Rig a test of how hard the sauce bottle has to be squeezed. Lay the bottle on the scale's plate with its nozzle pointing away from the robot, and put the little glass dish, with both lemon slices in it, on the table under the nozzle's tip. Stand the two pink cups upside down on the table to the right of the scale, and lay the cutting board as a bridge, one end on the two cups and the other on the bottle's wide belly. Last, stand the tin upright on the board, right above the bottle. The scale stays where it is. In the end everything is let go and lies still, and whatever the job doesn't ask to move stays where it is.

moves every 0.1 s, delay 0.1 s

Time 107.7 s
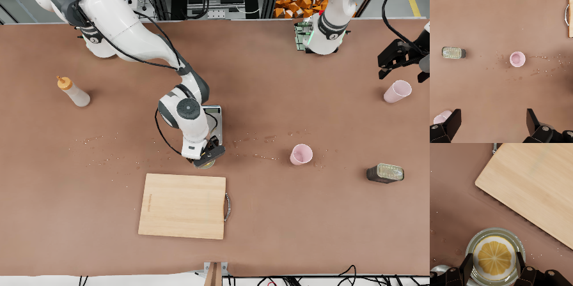C572 R481759317508598484415498448058e405641405 L601638332500600497401500512084e618598447

R498501502
hold
hold
hold
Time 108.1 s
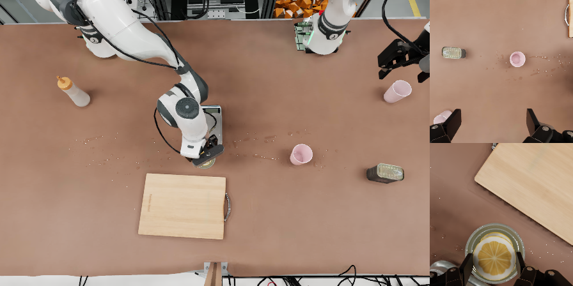C572 R480759318508598485415499448058e404640405 L601638332500600497401500512084e618598447

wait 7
R502504499
R502508498
R502511498
R502514498
R502513498
R503512498
R503509497
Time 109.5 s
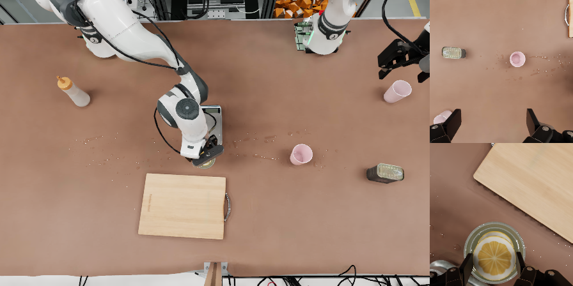C572 R479761318508599485415499448058e405640405 L601638332500600497401500512084e618598447

R504508496
R504507496499499499514
R504507496499499499510
R503507497500499499510
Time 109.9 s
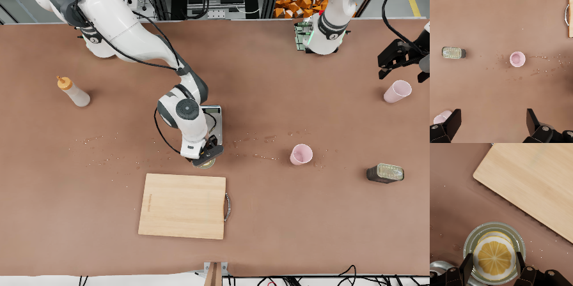C572 R480762318508598485415499448063e405641405 L601638332500600497401500512084e618598447

R503505497
R502502497
R503500497
R502499497
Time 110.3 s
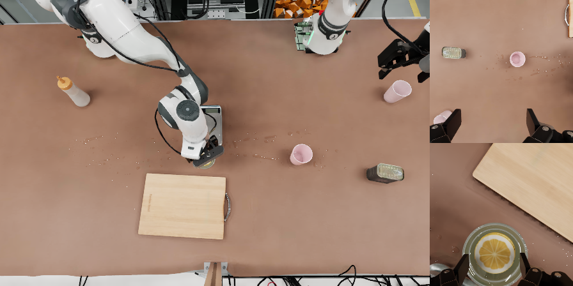C572 R480763318508598485415499448067e405642405 L601638332500600497401500512084e618598447

R501499499
hold
hold
hold
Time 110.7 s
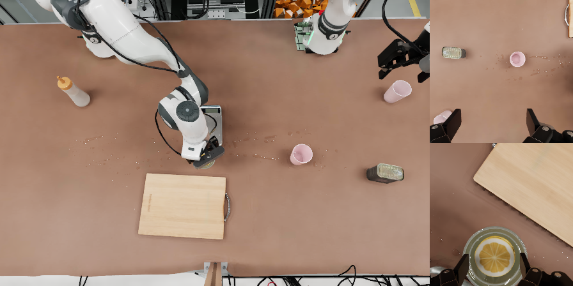C572 R480763317509598484415499447067e405642404 L601638332500600497401500512084e618598447

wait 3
R498491502
R498481504
R497468505
R495456508
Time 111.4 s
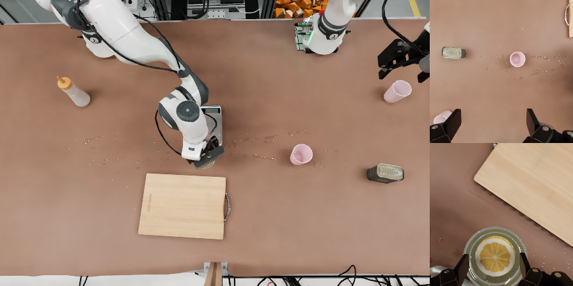C572 R481761317509598485415499447067e404641405 L601638332500600497401500512084e618598447

R480450502500498498518
R466450496501496496518
R442463485501492492517
R425476478502490488500
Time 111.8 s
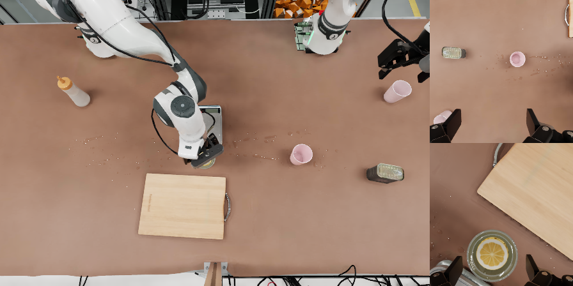C572 R476749312512598484418501443085e398635404 L601638332500600497401500512084e618598447

R415486475501488485500
R413491475500488484500
R414493482499488484500
R417492489498487484500
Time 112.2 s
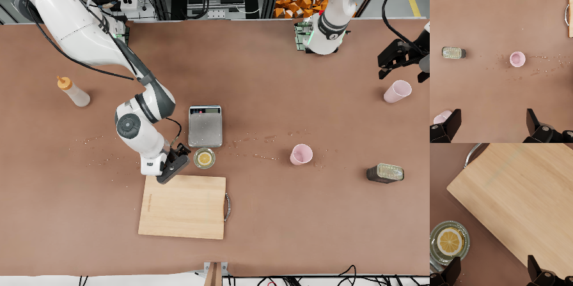C572 R450747299529595488427514433085e380631398 L601638332500600497401500512084e618598447

R418491498497487484500
R418490504497488484500
R417491512496488485500
R416493520496488485500
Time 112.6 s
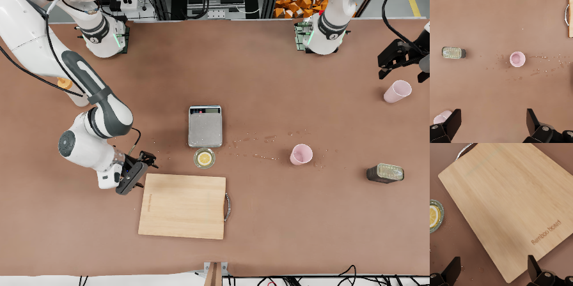C572 R428745293545589490439522423085e361629395 L601638332500600497401500512084e618598447

R417494530496488485500
R419495536496488485500
R421497543495489485500
R424498547495490485500
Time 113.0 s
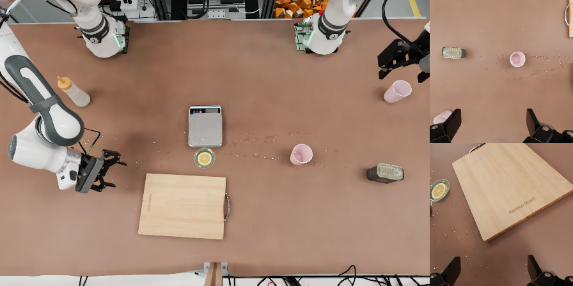C572 R400744296560580493455526415085e341628398 L601638332500600497401500512084e618598447

R428500553495491485500
R432501557495491485500
R436503562494491485500
R440504564494492485500
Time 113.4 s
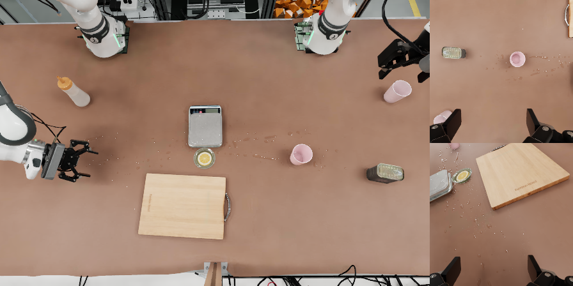C572 R375743307572569495470526408085e324627407 L601638332500600497401500512084e618598447

R444505567494493485500
R448505568494494484500
R452506571494494484500
R455508573494494484500
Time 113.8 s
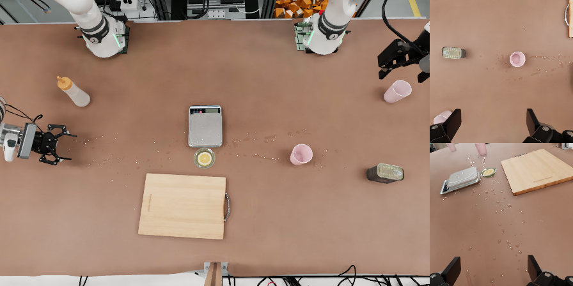C572 R353743324582557498483521404085e311627417 L601638332500600497401500512084e618598447

R458511577494495485500
R460512580494494485500
R463514583494494486500
R464513584494494486500
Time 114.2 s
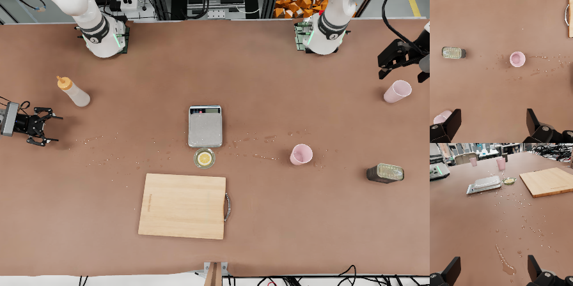C572 R334745347591540498492513401085e300630428 L601638332500600497401500512084e618598447

R467513584493494486500
R468512585493495486500
R472511579494495486500
R473510572494496487500
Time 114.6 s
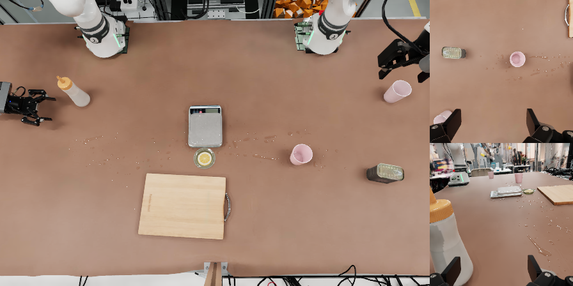C572 R322747372596527500499504400085e292635438 L601638332500600497401500512084e618598447

R481509555496496490500
R487508541498497492500e482522525
R496507524500497496500e488516517
R503505512501497498500
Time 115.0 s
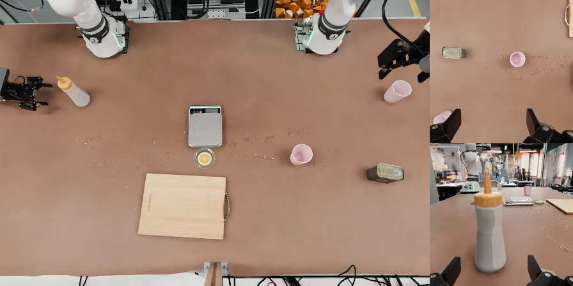C572 R314749386598518500500499400085e287639445 L601638332500600497401500512084e618598447

R506503505502498499500
R508502504503497499500
R508502505503497500500
R507502506503498500500
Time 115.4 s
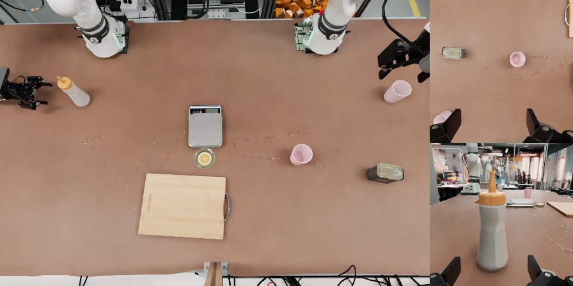C572 R314749386599517500501497400085e286641447 L601638332500600497401500512084e618598447

R506503505504499500500
R506502504503499500500
R505502503
R505501502
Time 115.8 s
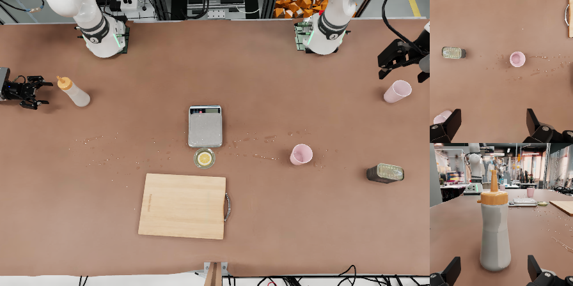C572 R315749387598517502502499400085e286642447 L601638332500600497401500512084e618598447

R503500501
R502500501
hold
hold
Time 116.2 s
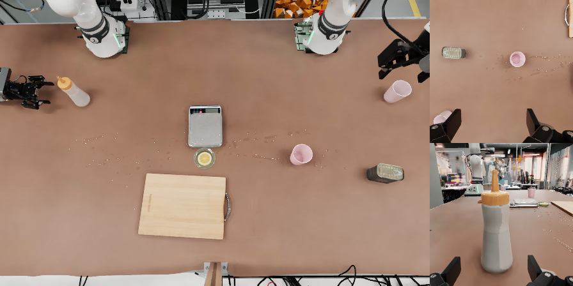C572 R316749387599516503503500400085e286642447 L601638332500600497401500512084e618598447

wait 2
R510502501
R521504501
R535505502
R545505503e503492510
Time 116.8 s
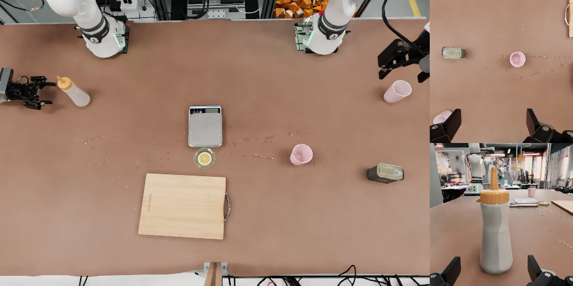C572 R319751387599517503503500400085e286642447 L601638332500600497401500512084e618598447

R550504504e503491512
R551503504
R541501506
R532501507
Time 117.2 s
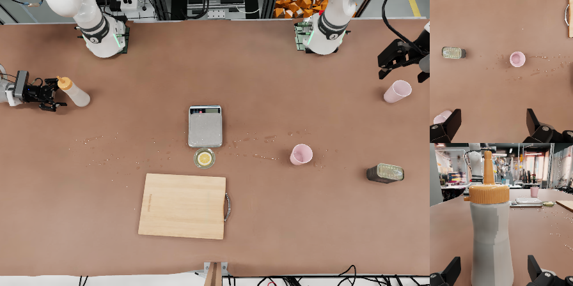C572 R335754387599517504504500400085e286641448 L601638332500600497401500512084e618598447

R522499505e499497516
R516497504e498499518
R508496503
R503496502
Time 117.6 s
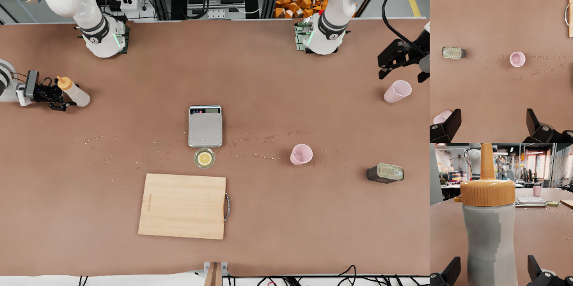C572 R342755388598517505505500400085e286641449 L601638332500600497401500512084e618598447

R499497501
R498498500
R499498500
hold
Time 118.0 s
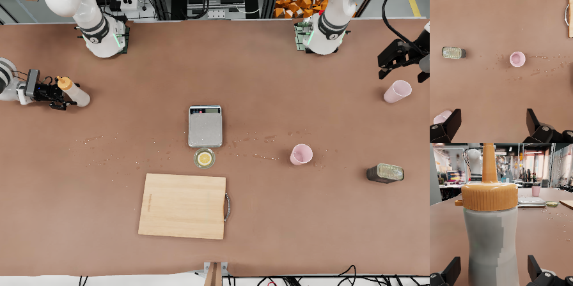C572 R342754388598518503503500400085e286641452 L601638332500600497401500512084e618598447

R500499500500501499460
R500500500500501499460
R500500500500501499460
R500500500500500500460
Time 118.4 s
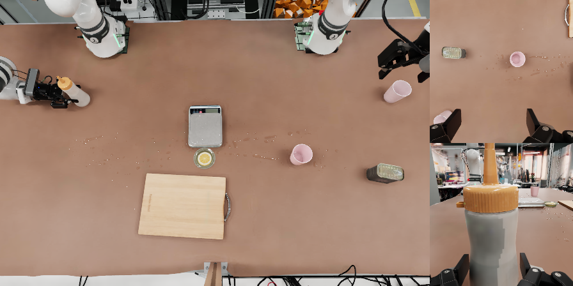C572 R342754389598517502502500400055e286641453 L601638332500600497401500512084e618598447

R501500499500500500460
R501500499500500499460
R501500499500500499460
R501500499500500499460
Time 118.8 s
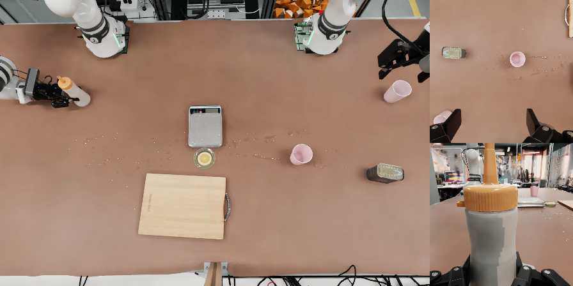C572 R342754389598517502502500400052e286641453 L601638332500600497401500512084e618598447

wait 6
R500492499
R499483499
R509472497504500503490
R519461495507501506490
R541463491515503513490e544437494
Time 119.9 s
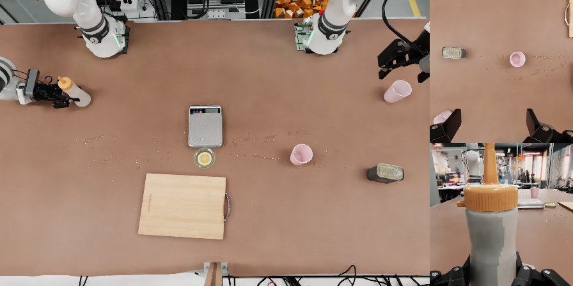C572 R343752387599517503503501400052e286639453 L601638332500600497401500512084e618598447

R559471488521504520490e561422481
R573482490526505526490
R580490494529506529490
R579497496530506532490
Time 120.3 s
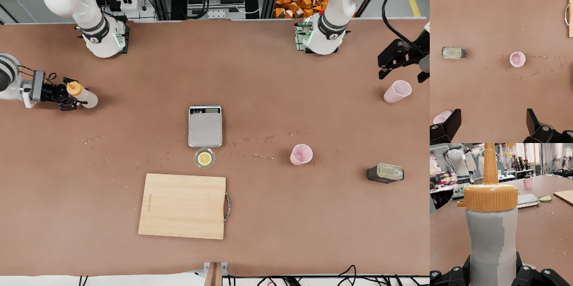C572 R364742378595530502495522403052e298626449 L601638332500600497401500512084e618598447

R575501496529507533490
R570504495528509534490
R566506492527510535490
R563507489525512535490
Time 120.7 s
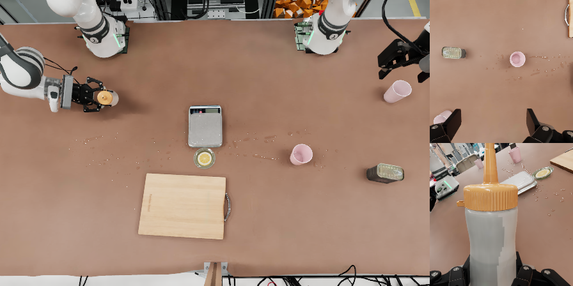C572 R388740375587549506481544412052e317611440 L601638332500600497401500512084e618598447

R563507484523513534490
R564505479521515533490
R563502474518516532490
R547497472510513522490
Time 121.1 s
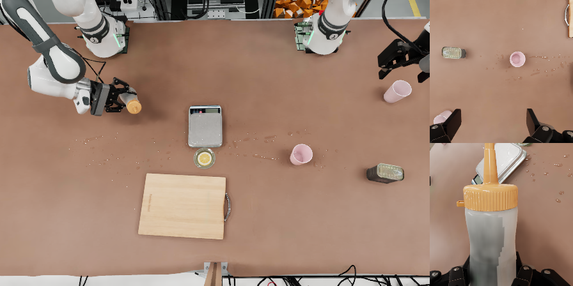C572 R412743374566574514451556433052e343602434 L601638332500600497401500512084e618598447

R545493469508512520490
R527493472504509514490
R532492469506511516490
R530491473504509512490
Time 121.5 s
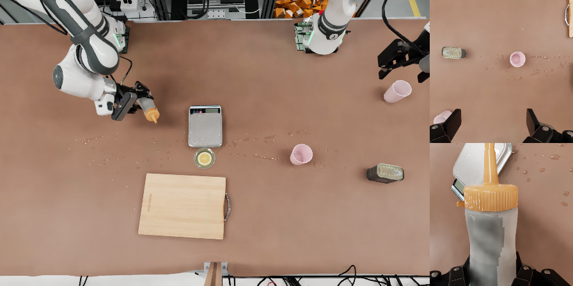C572 R424743371554583515436552443052e353602431 L601638332500600497401500512084e618598447

R544490472505511514490
R542490475504509511490
R551490472505511513490
R543491474504510509490
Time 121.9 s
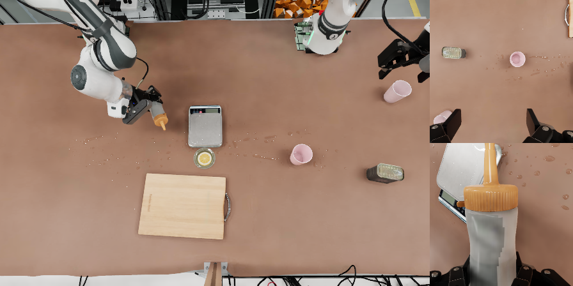C572 R435742367539590517421543455052e358604426 L601638332500600497401500512084e618598447

R552491471505512512490
R542491475504509509490
R554490472506513515490
R565489469507516519490
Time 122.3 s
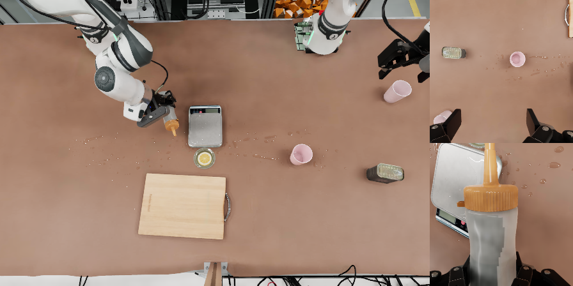C572 R445742364531594517413535466052e364608420 L601638332500600497401500512084e618598447

R577488465507520524490
R584488463506520524490
R584491463505520523490
R566504466503515518490
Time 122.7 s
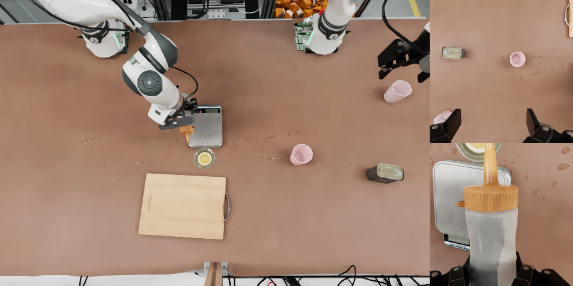C572 R467740359508597521401511489052e378618410 L601638332500600497401500512084e618598447

R549516468501511513490
R529523473500506507490
R516522477499503504490
R508509482
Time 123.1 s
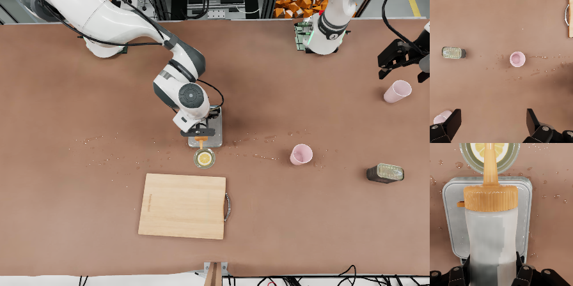C572 R478750355500597523400500499052e390631402 L601638332500600497401500512084e618598447

R507495485
R508485487497499501490
R508480488496499500490
R508481489497499501490
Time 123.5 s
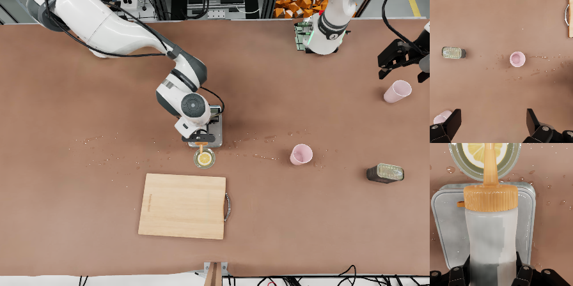C572 R478753353500597524400500500052e391635400 L601638332500600497401500512084e618598447

R507482491497499501490
R505484492497499501490
R503489495
R499494498
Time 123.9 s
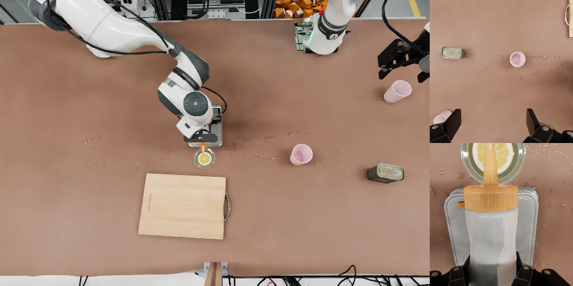C572 R481749351500598522400500499052e392635400 L601638332500600497401500512084e618598447

R496497500
R495499500
R496500501
R497500502
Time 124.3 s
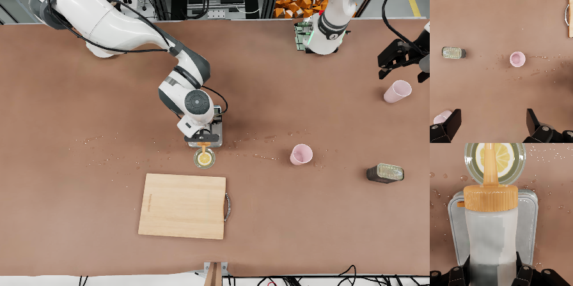C572 R480748350499598521400499499052e393634401 L601638332500600497401500512084e618598447

R498500503
R498500503
R498500503
R499500503
hold
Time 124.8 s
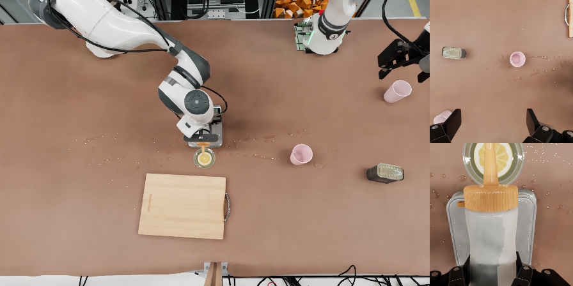C572 R480748351499598521400499499052e393634401 L601638332500600497401500512084e618598447

hold
hold
hold
hold
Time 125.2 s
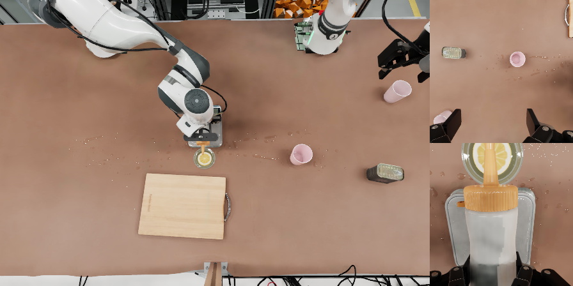C572 R480748351498598521400498499052e392633401 L601638332500600497401500512084e618598447

hold
hold
hold
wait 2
R501507497 L499510499500500500460
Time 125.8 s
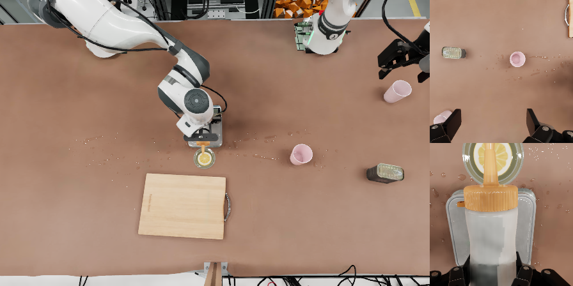C572 R480748351499598521400499499052e392634401 L601638332500600497401500512084e618598447

R502513494 L498520498500499501460
R503517493 L495542495500498502460
R503521492 L493561493500497502466
R504523493 L490578493501496503482
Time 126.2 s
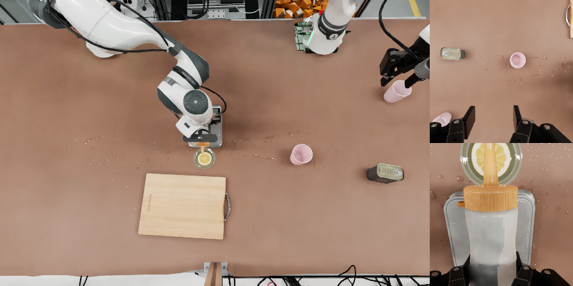C572 R479749350499598521400499500052e392634401 L601643330500600497401500512048e618598447

R505523494 L488588495501495504491
R506522494 L485591496501494505500
R506520495 L484592496501494506500
R506516494 L484591496501494506500
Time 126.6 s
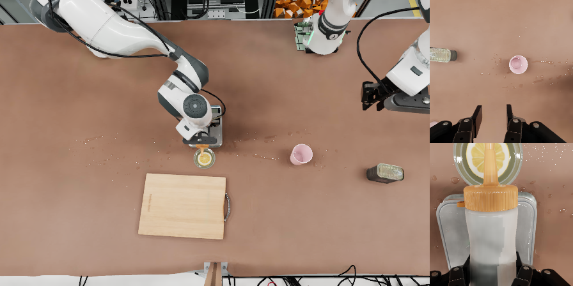C572 R479754350499598522400499500052e393636400 L599671326497600498400498509034e618598446

R506512494 L484590495501494505500
R506509494500500500527 L484590494501494505500
R506507494500500500527 L483590493501494505500
R506507494500500500527 L483590492501493506500
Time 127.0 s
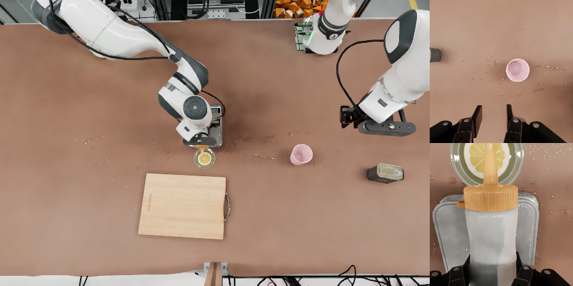C572 R479756350499598522400499500055e393637399 L597694324495600499400495506034e618600441

R506507495500499500519 L483589491501493506500
R505499496500499500506 L484583492502494505500
R504490499 L484577492502494505500
R501476500 L486560494501495504500
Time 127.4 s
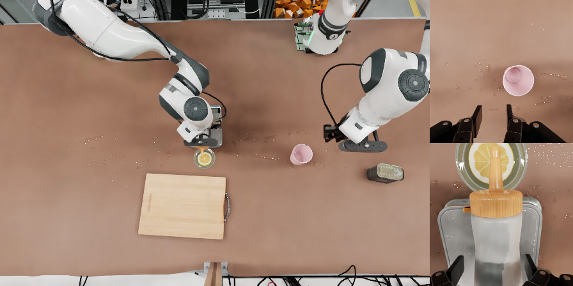C572 R480756349500598521400500501078e393638399 L594719322491600500400491502034e619603430

R499465501 L488545495501495504500
R495452500500501498507 L491525498500496503500
R492441499500502494507 L493510500500497502500
R485443494500507485507 L494501500499497502500
